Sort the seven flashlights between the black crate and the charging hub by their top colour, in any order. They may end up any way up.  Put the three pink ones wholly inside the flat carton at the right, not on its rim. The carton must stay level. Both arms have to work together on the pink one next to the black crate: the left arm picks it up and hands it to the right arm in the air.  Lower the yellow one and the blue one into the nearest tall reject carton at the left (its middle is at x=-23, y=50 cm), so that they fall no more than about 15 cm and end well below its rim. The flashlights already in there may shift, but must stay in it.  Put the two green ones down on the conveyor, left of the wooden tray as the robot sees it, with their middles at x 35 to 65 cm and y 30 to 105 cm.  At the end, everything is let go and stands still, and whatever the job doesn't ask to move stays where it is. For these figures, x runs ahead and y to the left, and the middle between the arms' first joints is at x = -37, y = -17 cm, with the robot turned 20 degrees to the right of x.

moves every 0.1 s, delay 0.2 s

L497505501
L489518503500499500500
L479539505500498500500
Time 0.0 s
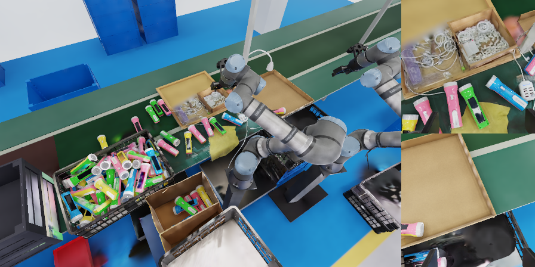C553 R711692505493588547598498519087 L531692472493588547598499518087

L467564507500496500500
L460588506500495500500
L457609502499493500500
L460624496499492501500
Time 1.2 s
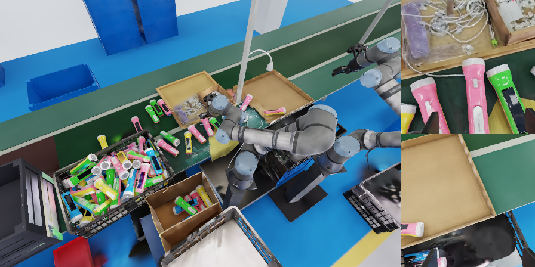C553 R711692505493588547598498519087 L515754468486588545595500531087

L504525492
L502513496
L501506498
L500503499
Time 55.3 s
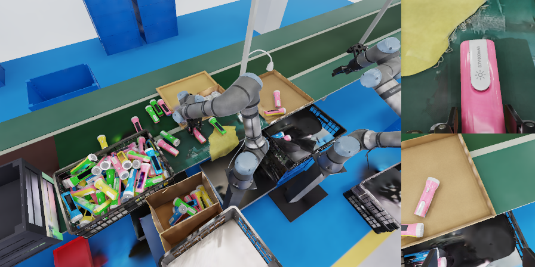C553 R711692505493588547598498519087 L494790462529588462420500439051

L500500500500500500460
L499500500500500500460
L494483507500500500460
L489467514500500500460
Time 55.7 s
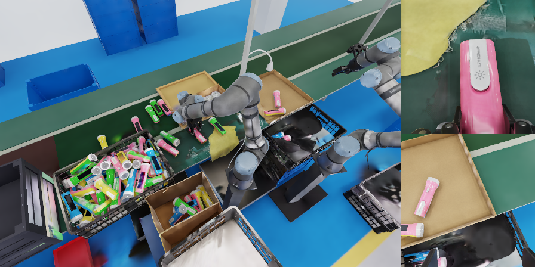C553 R711692505493588547598498519087 L494791462529588462421500439042

L495448518500496501460
L503434520500493501490
L525433513500486501490
L545436505500480500490
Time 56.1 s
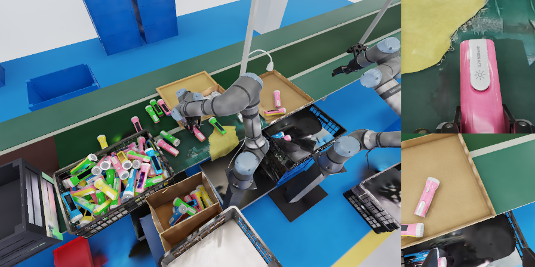C553 R711692505493588547598498519087 L493783465530588463422500438042

L562440498500475500490
L572444493501472500490
L558459493500478500490
L561460492500478500490
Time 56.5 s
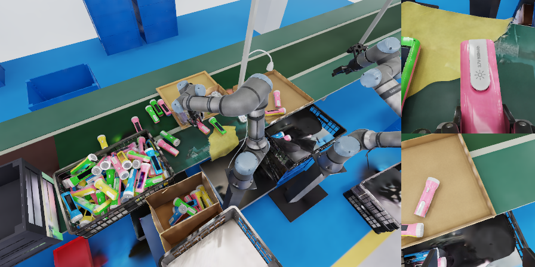C553 R711692505493588547598498519087 L504767466535588468434500425042

L563460491500477500490
L570457490500475500490
L575453489500472500490
L579452489500471500490
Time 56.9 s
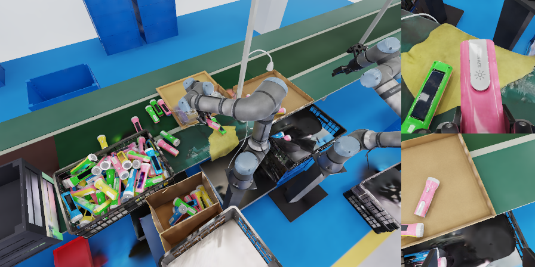C553 R711692505493588547598498519087 L519758464541588476449500414042

L561463491500478500490
L562463491500478500490
L563461491500477500490
L569457490500474500490
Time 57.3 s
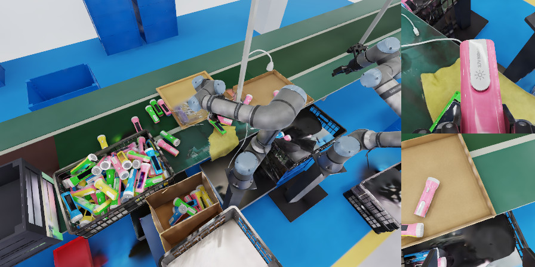C553 R711692505493588547598498519087 L535747461545588486470500405042

L575454489500472500490
L578452489500471500490
L561463491500478500490
L561463491500478500490
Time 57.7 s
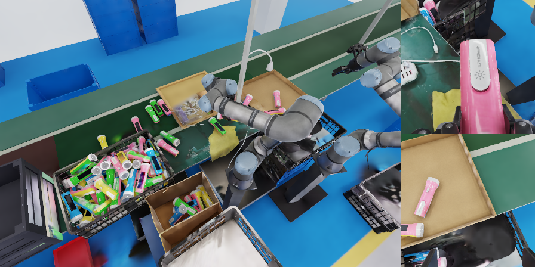C553 R711692505493588547598498519087 L554735459547588497494500400042

L563462490500477500490
L569458489500475500490
L575454488500472500490
L559464490500478500490
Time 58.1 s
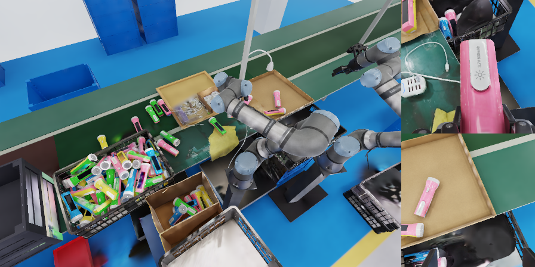C553 R711692505493588547598498519087 L569726457546588506514500401042

L561463490500478500490
L563461490500477500490
L569457489501475500490
L574453489501472500490
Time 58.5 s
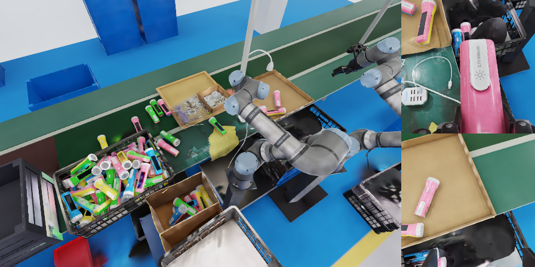C553 R711692505493588547598498519087 L584717455544589515533499406042

L577451488501471500490
L560461490501478499490
L561460489501478499490
L559461489501478499490
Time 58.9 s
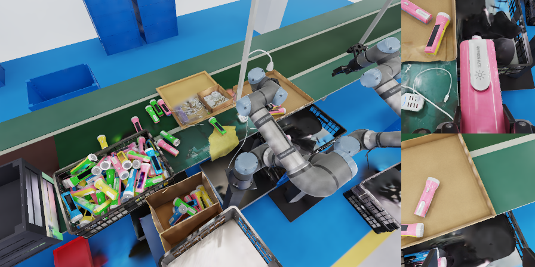C553 R711692505493588547598498519087 L600708453540589523552500414042

L561460489501477500490
L548468492501482500490
L533477495501488500490
L519486497501493499490
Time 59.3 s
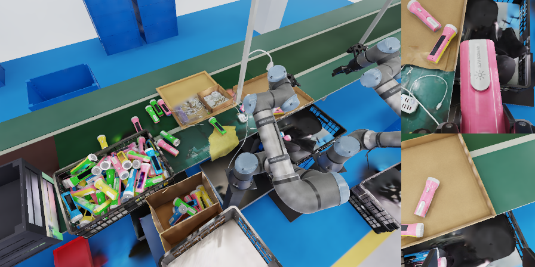C553 R711692505493588547598498519087 L613699450535589530566500425042

L510492498501497499490
L505496499
L502498499
hold
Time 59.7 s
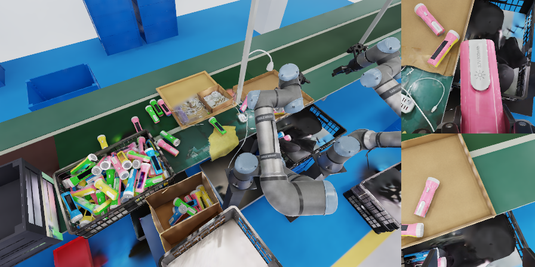C553 R711692505493588547598498519087 L618696449534588533570500429042

hold
hold
hold
hold
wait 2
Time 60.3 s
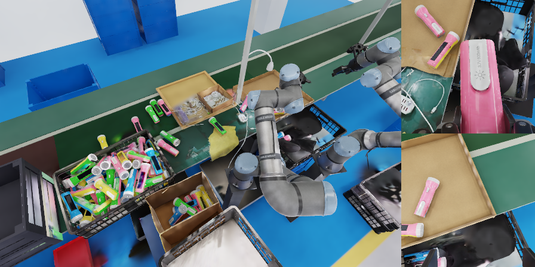C553 R711692505493588547598498519087 L618696449534588533570500429042

hold
L500500503
L500499511499498501490
L501499525498496501490
L502499542497494502490
L504500560497491502490
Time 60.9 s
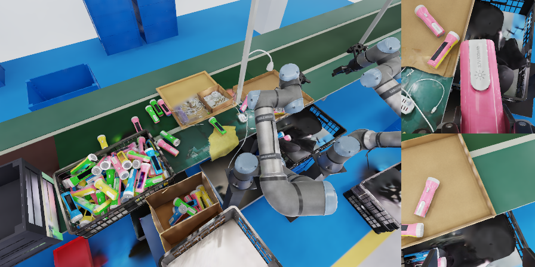C553 R711692505493588547598498519087 L618696451533588533571500429042

L508504578497489502490
L514511594497487503490
L522520608497485503490
L532531619497483503490
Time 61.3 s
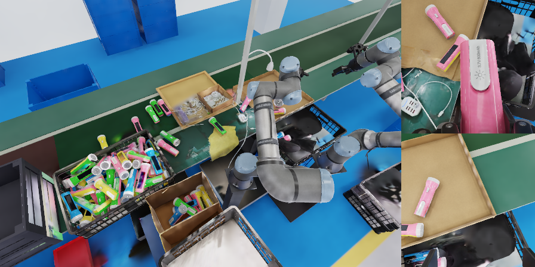C553 R711692505493588547598498519087 L619696466529590533576499435042

L528527594498486502490
L537538599498485502490
L547550602499484502490
L560566610500482502490
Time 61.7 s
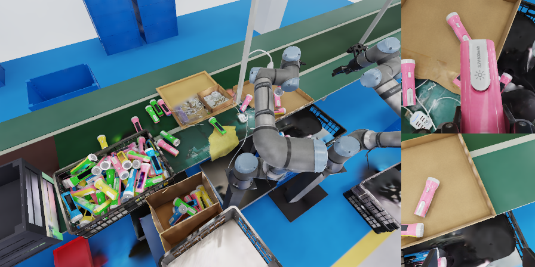C553 R711692505493588547598498519087 L626703494522591534584499446042

L550557587500486501490
L559569587501485501490
L567581584502484500490
L555567565502487500490
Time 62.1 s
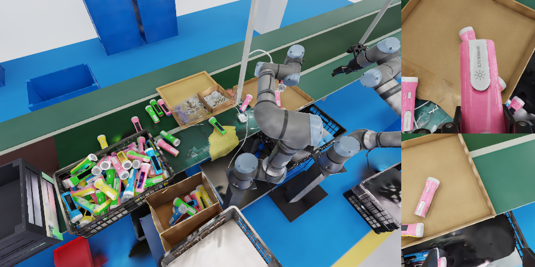C553 R711692505493588547598498519087 L637715515517592536590500457042

L563579564503486500490
L568589559503485499490
L555572544503488499490
L560581541503488499490
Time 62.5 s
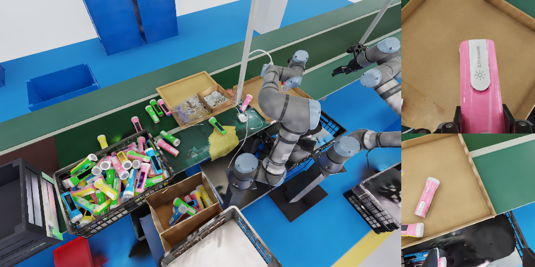C553 R711692505493588547598498519087 L652733532512591539595501468042

L560585535504488499490
L562590531504488499490
L558588525504489498490
L550577518504490498490
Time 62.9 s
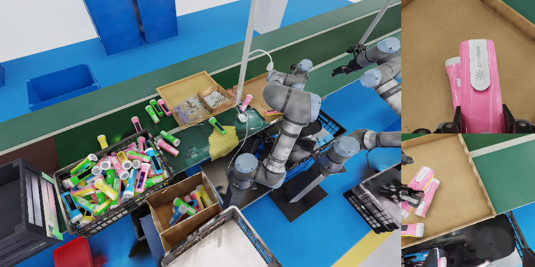C553 R711692505493588547598498519087 L666753542509590543597501478042

L537558512503493498490
L525538507502495499490
L515523504501497500490
L508512502
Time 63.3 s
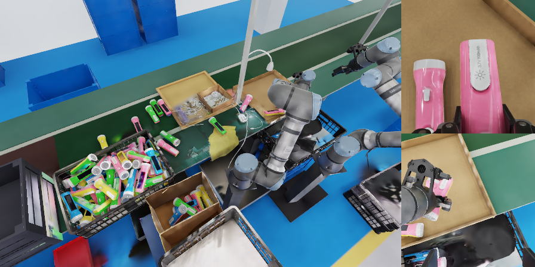C553 R711692505493588547598498519087 L677771546507589546599500485042

L505506501
L503503500
L502502500
L502502499
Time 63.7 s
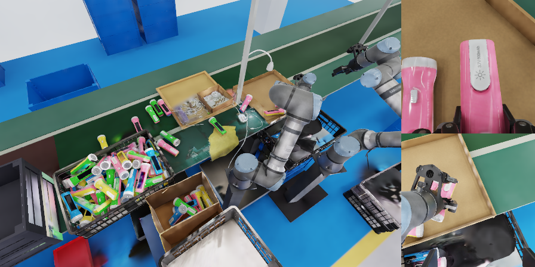C553 R711692505493588547598498519087 L679773547506589546599500486042

hold
hold
hold
hold
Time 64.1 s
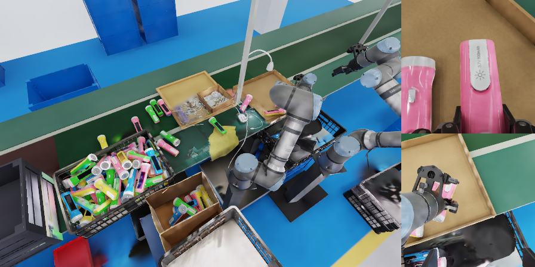C553 R711692505493588547598498519087 L679773546506588546599500487042

hold
L499504500
L499509500
L499514500
L499517500
L499519500
L499520500
L499520500
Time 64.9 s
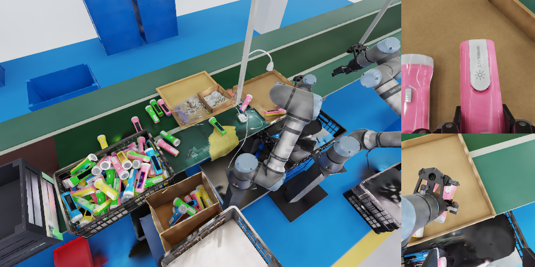C553 R711692505493588547598498519087 L679776546506588546599500487042

L499520500
L499520500
L499520500
L499520500
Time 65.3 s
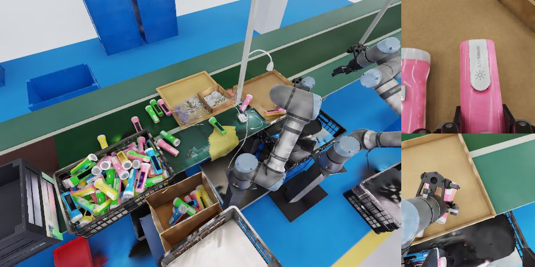C553 R711692505493588547598498519087 L679782546506588546599500487042

L499520500
L499519500
L500517500
L500512500500500500514
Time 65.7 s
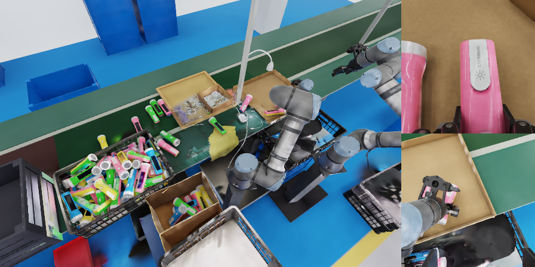C553 R711692505493588547598498519087 L679786546506588546599500487042

L500508500500500500514
L499505500500500500514
L499503500500500500514
L498485499500500500513
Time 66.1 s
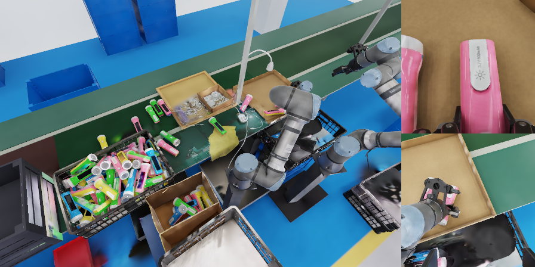C553 R711692505493588547598498519087 L679788546506588547599500487043

L498467498
L488452487496495500500
L478441478494490500500
L467440466491485500500
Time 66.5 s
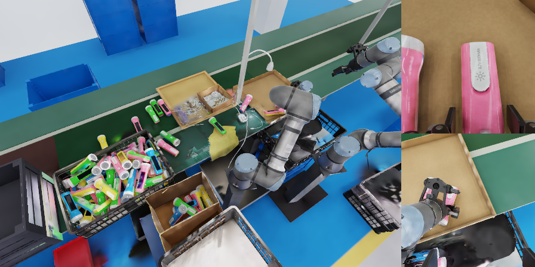C553 R711692505493588547598498519087 L679785546506589546599500487056

L458443456488481500500
L452447449486479500500
L449449445485477499500
L447450443485476499500
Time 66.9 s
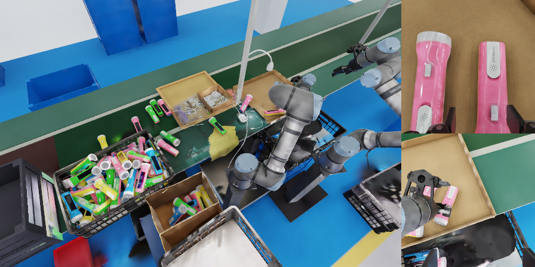C553 R711692505493588547598498519087 L671771538500592539600500499056

L460462456489482499500
L460462456489482498500
L459462455489481498500
L455458450487479497500
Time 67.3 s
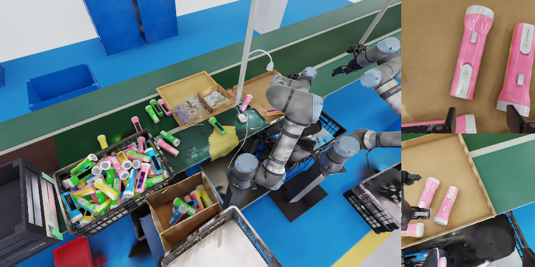C553 R711692505493588547598498519087 L660761526495596528599500517056

L451455446486478496500
L449453444486477495500
L451454445487478494500
L453456448488478494500
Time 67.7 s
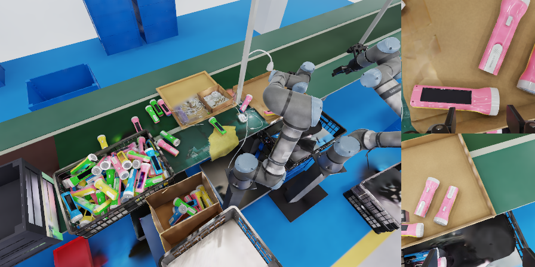C553 R711692505493588547598498519087 L649751514494598516594500534056

L465467461491484495500
L477478473494489497500
L487487484496494498500
L494493492498497499500
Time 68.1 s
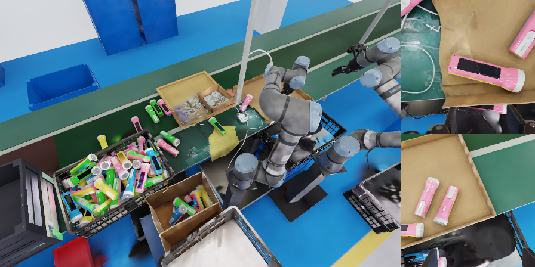C553 R711692505493588547598498519087 L638742502497600506587500549056

L497496496
L498497498
L499498499
hold
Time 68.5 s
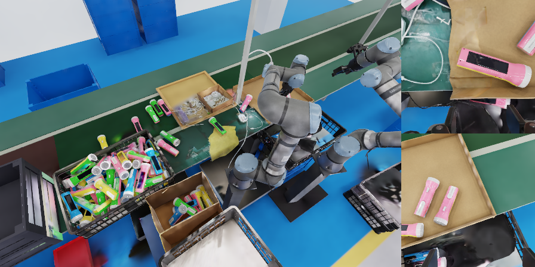C553 R711692505493588547598498519087 L637740501497600505586500551056

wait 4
L494502502
L477507508
L449515515499499500500
L417524521
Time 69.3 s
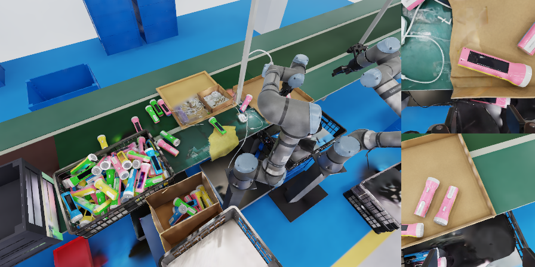C553 R711692505493588547598498519087 L636740501497600505586500551056

L385534522498497500500
L403529517
L383534511498497500500
L367539501498497500500
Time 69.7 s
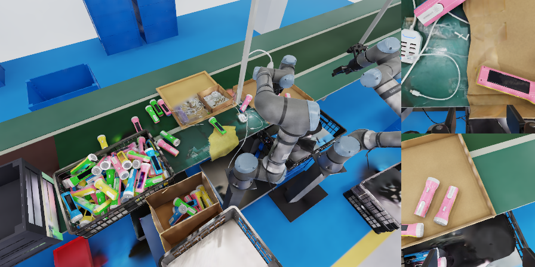C553 R711692505493588547598498519087 L616746506497600503585501552056

L391532498
L376538487498497499500
L368542474498497499500
L394534476499498499500
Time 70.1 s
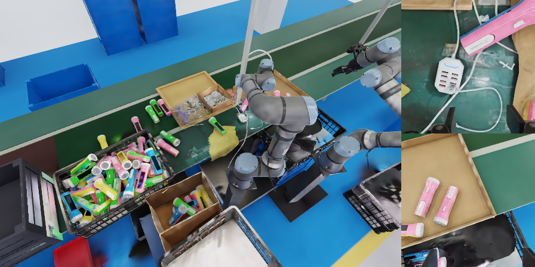C553 R711692505493588547598498519087 L584756507497600502584502554056

L387537465499497498500
L390538455499497498500
L390540446499497498500
L416531455
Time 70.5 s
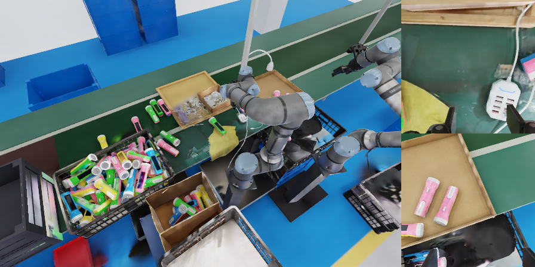C553 R711692505493588547598498519087 L559764501498600501583501556056

L427529453
L442524458500498499500
L455519465
L470513475
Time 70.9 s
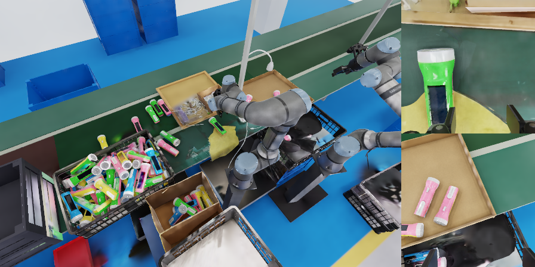C553 R711692505493588547598498519087 L538772489499600500582501558056

L482508485
L491504492
L496502496
L498501498
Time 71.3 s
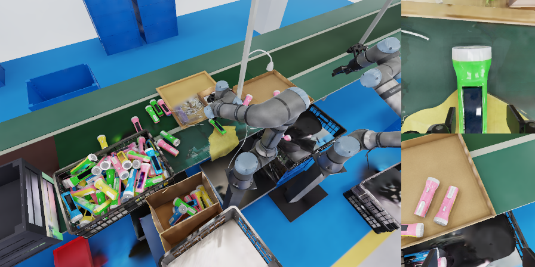C553 R711692505493588547598498519087 L531775483500600500581500558056

hold
hold
hold
hold
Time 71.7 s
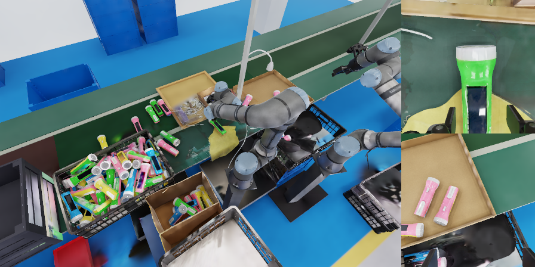C553 R711692505493588547598498519087 L530775483500600500581500558056

hold
L500504500
L500509499500501500500
L499514499
L499518498
L499518498
L500518499
L500516499
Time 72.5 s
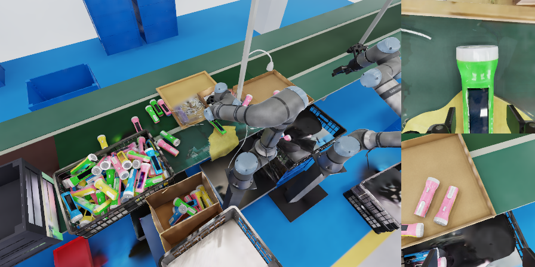C553 R711692505493588547598498519087 L530778483500600500582500558056

L500515499
L500513500
L500513500
L500512500
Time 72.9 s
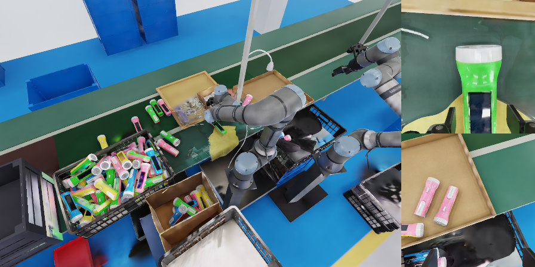C553 R711692505493588547598498519087 L530782482500600500582500558056

L500513500
L501513500
L501513499
L501512499
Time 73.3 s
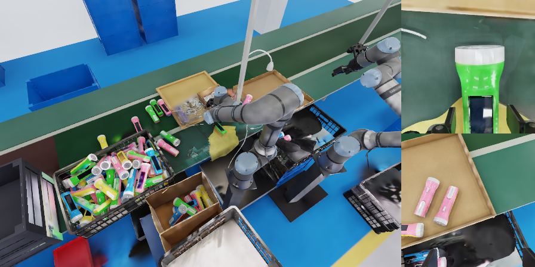C553 R711692505493588547598498519087 L530785482500600500582500558056

L501512499
L500512500
L500512500
L500512500
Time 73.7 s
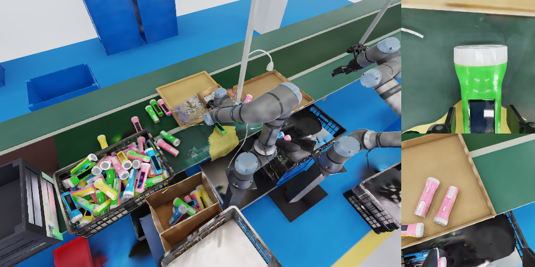C553 R711692505493588547598498519087 L530787482500600500582500558056

L500512500
L500509500500501500495
L500507500500501500495
L500504500500501500491
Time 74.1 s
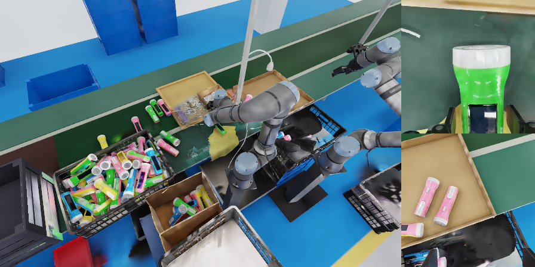C553 R711692505493588547598498519087 L530790482500600500582500558056

L501503500500501500491
L501502499499500499460
L501501499499500499460
L501501499499500499460
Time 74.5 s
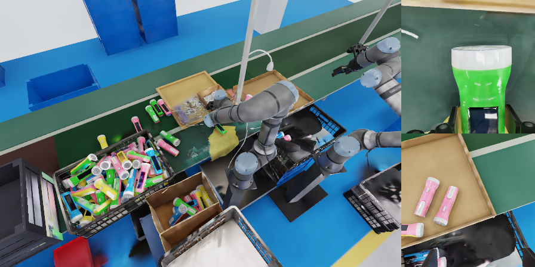C553 R711692505493588547598498519087 L530791482500600500582500557047

L500500500500500500460
L499483500500500500460
L499465500500500500460
L490447501500502500460
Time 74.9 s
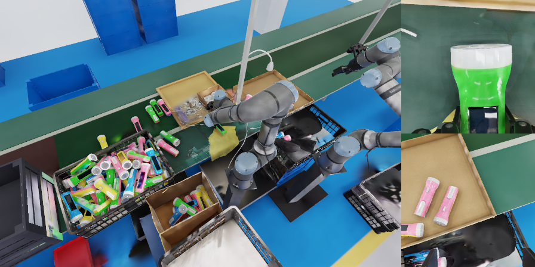C553 R711692505493588547598498519087 L530791482500600500582500557042

L480435501501504500490
L466437501501506501490
L455443501501508501490
L462459501500507501490
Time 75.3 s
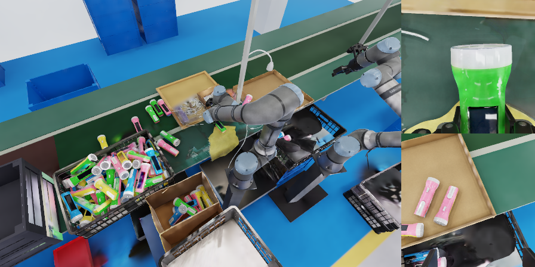C553 R711692505493588547598498519087 L527779482501600500583500555042

L472473500500505501490
L484485500
L491492500
L496495500
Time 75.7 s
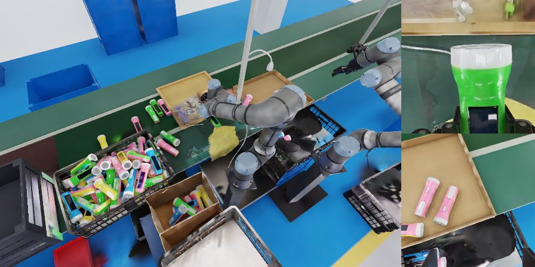C553 R711692505493588547598498519087 L519770483500600500586500551042

L497497500
L499498500
hold
hold
